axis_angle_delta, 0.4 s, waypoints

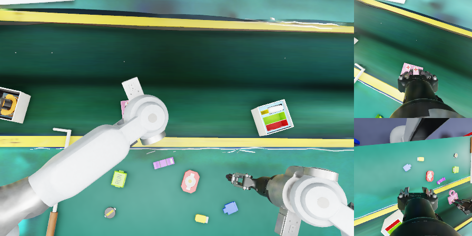R 354 -211 88, 4 27 -96, 23 94 27, 57. L 590 83 13, 28 12 -95, 39 -92 0, 23. Camera 430 12 868, 13 -6 -99, 0 -100 6

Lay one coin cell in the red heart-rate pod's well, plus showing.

right position: -0.8 -0.5 0.4; rotation: 0.92 -0.19 -0.34 1.4; gripper: 5.8
left position: -6.1 -3.6 3.6; rotation: -0.01 -0.02 -1.00 8.9; gripper: 0.0
